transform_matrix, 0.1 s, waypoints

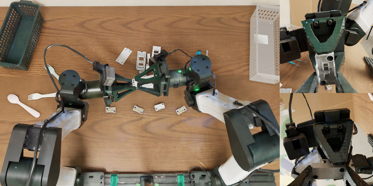R 294 30 230, -14 99 1, -28 -3 -96, 36. L 289 49 218, 11 -99 0, -98 -11 19, 20. Camera 26 34 899, 33 -1 -94, -1 -100 1
right matrix: 0.950 -0.282 -0.136 0.294 0.134 -0.028 0.991 0.030 -0.283 -0.959 0.011 0.230; gripper: 0.036
left matrix: 0.188 -0.976 0.109 0.289 0.023 -0.106 -0.994 0.049 0.982 0.189 0.002 0.218; gripper: 0.020

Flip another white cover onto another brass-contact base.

right matrix: 0.947 -0.290 -0.136 0.294 0.133 -0.028 0.991 0.030 -0.291 -0.957 0.012 0.229; gripper: 0.031
left matrix: 0.184 -0.976 0.117 0.290 0.016 -0.116 -0.993 0.049 0.983 0.184 -0.006 0.218; gripper: 0.014
